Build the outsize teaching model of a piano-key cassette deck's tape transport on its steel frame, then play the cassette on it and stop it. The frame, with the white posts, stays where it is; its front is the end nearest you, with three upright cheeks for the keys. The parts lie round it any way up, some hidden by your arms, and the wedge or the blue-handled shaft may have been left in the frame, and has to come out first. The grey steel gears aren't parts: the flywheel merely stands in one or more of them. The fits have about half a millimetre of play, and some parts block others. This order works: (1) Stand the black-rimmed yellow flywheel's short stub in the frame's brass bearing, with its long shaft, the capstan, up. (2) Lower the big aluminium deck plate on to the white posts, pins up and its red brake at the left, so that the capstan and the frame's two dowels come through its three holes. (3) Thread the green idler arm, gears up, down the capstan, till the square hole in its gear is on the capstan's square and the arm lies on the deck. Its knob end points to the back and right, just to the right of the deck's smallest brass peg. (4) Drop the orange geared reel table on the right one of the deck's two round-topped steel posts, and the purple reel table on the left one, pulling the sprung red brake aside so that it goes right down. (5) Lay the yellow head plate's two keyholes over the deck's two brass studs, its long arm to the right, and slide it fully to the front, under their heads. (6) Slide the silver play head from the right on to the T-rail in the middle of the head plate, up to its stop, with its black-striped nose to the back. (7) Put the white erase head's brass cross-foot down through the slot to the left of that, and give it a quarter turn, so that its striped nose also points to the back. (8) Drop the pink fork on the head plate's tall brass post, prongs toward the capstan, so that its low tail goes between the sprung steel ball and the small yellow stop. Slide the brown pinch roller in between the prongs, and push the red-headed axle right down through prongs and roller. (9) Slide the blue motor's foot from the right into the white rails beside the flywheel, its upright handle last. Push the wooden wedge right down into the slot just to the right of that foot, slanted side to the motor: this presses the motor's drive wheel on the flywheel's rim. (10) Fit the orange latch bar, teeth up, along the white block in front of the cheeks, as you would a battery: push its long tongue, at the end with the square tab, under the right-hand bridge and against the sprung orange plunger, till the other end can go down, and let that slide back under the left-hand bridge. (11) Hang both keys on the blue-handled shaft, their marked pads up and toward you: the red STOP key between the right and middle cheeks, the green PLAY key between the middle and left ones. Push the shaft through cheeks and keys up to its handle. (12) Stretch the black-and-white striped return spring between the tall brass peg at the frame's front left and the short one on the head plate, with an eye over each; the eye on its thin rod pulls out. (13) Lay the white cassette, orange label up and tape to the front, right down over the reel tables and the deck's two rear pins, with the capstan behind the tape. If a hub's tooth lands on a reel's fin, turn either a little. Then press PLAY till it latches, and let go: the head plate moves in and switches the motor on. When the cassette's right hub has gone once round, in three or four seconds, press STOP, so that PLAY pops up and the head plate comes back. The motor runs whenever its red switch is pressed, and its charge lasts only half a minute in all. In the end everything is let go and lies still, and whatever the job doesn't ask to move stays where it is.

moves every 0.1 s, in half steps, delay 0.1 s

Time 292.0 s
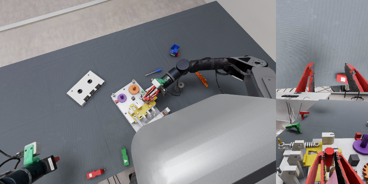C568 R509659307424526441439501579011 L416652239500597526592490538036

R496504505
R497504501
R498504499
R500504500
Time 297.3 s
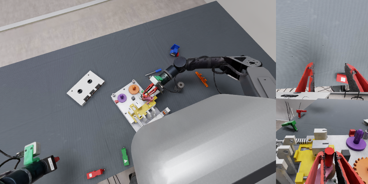C568 R508662311424526441439501579011 L416652239500597526592490538036

R500504500
hold
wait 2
R501500498500500500514
R500500500500500500514
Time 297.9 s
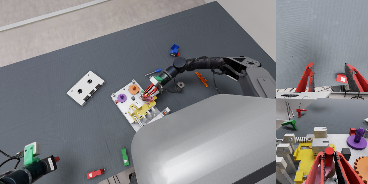C568 R508663311424526441439501579012 L416652239500597526592490538036

R501500498500500500511
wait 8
R511494509
R525490517
R546490545512498496500
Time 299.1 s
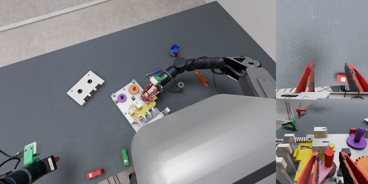C568 R508663311424526440439502579023 L416652239500597526592490538036

R560492569524498490500
R570496607544496482524
R579502626558494476524
R581502638565492475514
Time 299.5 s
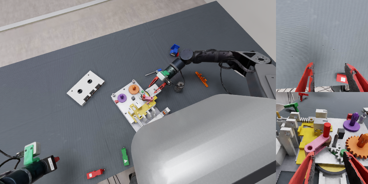C568 R520664323430544444435492575040 L416652239500597526592490538036

R581502638565492475500
R580502635565492475500
R579500633565492475500
R580502631563490474500
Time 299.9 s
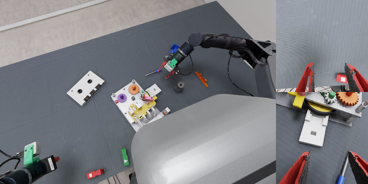C568 R535668348444576466426473562048 L416652239500597526592490538036

R582502630563490474500
R583504628563492474500
R584506626562492476500
R579506617558490476500
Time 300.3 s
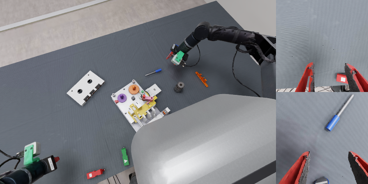C568 R551670373461592501416464541048 L416652239500597526592490538036

R574506609555492477500
R557506582540496482500
R545508553527498487500
R524506525513498495500
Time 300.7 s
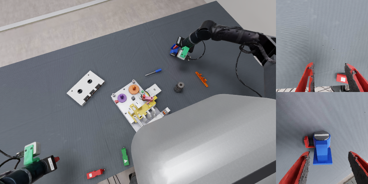C568 R562671392473591531409465524048 L416652239500597526592490538036

R513504510
R507500503
R506500502
R506500502
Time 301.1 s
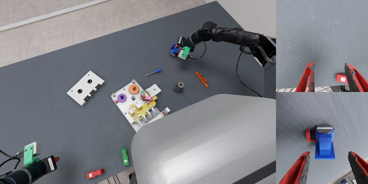C568 R564671395474590534409465522048 L416652239500597526592490538036

R504500502
R504500502
R504500502
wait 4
R497520507498500499492
R491540516498498499492
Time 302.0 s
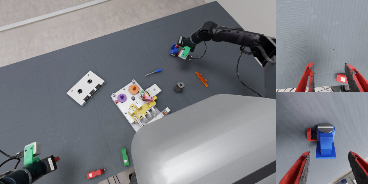C568 R565672395474590535409466522046 L416652239500597526592490538036

R485552515498498499495
R471552507
R472542504
R478532502
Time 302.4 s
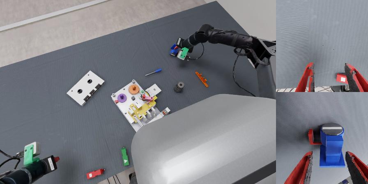C568 R565680399475591534409466523040 L415652239500597526592490538036

R483518499
R488506497
R490500498499498502460
R492500499499498502460
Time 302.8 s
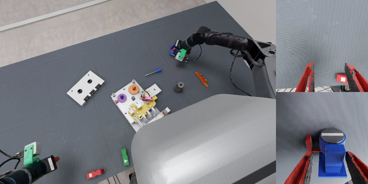C568 R563683399474591534409466522033 L415652239500597526592490538036

R496500498500498500474
R498502499501500498479
R498502499500500500479
R497502497498500499479
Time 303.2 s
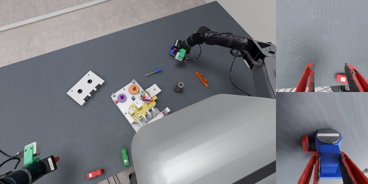C568 R562682399473590534409465522022 L415652239500597526592490538036

R497502497
hold
hold
hold
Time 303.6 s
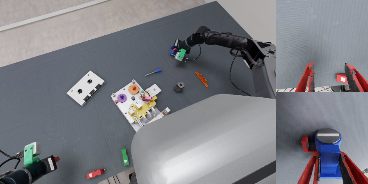C568 R562682399474590534409465522022 L415652239500597526592490538036

R500486496
R497472492495502502490
R482462466478504510490
R468458446464506518490
R450450423450510527490
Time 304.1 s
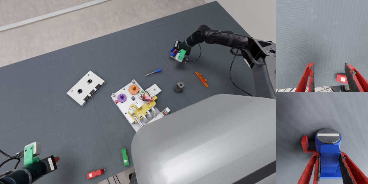C568 R561682392472594522410467529022 L415652239500597526592490538036

R439446412439514531490
R433446407433514535490
R430452403432514534490
R427460396429516535490
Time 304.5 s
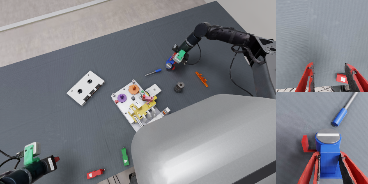C568 R550675371454587482421469552022 L415652239500597526592490538036

R428472387427514535490
R433478385424514531490
R435482386424514531490
R443494403435512527490
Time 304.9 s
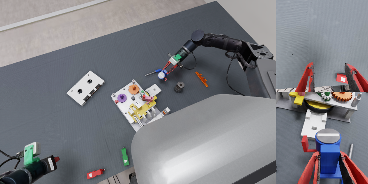C568 R537669348433555450433485572022 L415652239500597526592490538036

R455508416447510523490
R470526446468506515490
R483538473482504508490
R487534490492502503490
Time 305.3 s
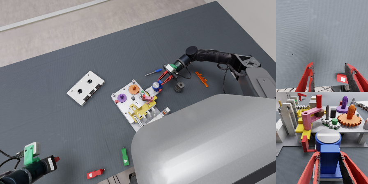C568 R530673334425530441438500579022 L415652239500597526592490538036

R485524494
R486506498
R489498500
R492496503
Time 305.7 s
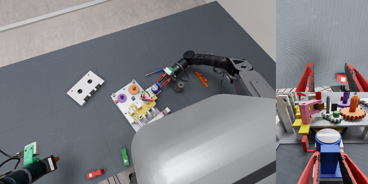C568 R529678333425527440438502579022 L415652239500597526592490538036

R494494504
R494494504
R494494504
R497496503
R497496503
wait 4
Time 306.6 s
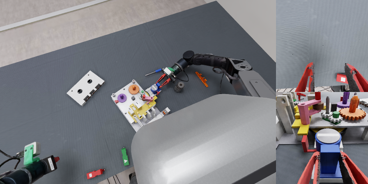C568 R528678333424527440438501579022 L415652239500597526592490538036

hold
R499496502
R498494506501502503490
R498494504
R499496502
R502496501
R503496499
